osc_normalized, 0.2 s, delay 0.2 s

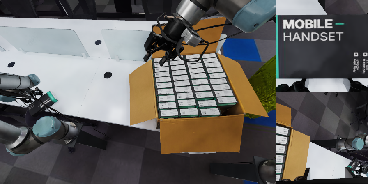R 277 63 505, -28 50 -82, -32 76 57, 71. L 208 998 19, 0 0 -100, -82 57 0, 71. Camera -62 20 879, 46 18 -87, 19 -98 -10

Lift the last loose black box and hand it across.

[0.000, 0.000, 0.000, 0.000, 0.000, 0.000, -0.63, -0.050, -0.045, 0.001, -0.001, 0.000, 0.107, -0.64]
